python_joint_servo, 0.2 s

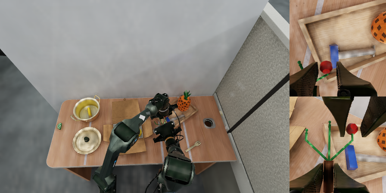R joints -18 80 -10 -37 -28 -1, 280 -167 60, 77 9 -63, 32 -91 25, 14. L joints -43 121 -100 -5 61 -60, 347 -174 96, 13 -20 -97, 33 -92 24, 27. Camera -122 -37 1001, 56 -2 -83, -3 -100 0
right.servo_j([-0.315, 1.392, -0.171, -0.648, -0.493, -0.023])
right.gripper.move(0.014)
left.servo_j([-0.755, 2.113, -1.752, -0.092, 1.068, -1.048])
left.gripper.move(0.027)

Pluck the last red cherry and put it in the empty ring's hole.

right.gripper.move(0.009)
left.servo_j([-0.755, 2.113, -1.733, -0.090, 1.042, -1.043])
left.gripper.move(0.022)
